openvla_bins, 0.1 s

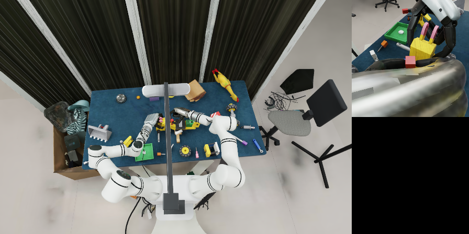R -26 27 1362, -73 65 20, -55 -74 39, 15, tips -5 93 117, -20 109 146, -18 82 83, -33 77 73, -53 77 67. L -86 45 1387, 69 27 67, -9 -89 45, 45, tips -4 88 142, 13 128 162, 19 77 104, 39 77 99, 54 76 80. Camera 1356, 0 -45 -89

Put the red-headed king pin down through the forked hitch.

128 129 130 128 128 128 0 128 128 128 128 128 128 128 128 128 128 128 128 128 128 128 128 128 128 128 128 128 0 128 128 128 128 128 128 128 128 128 128 128 128 128 128 128
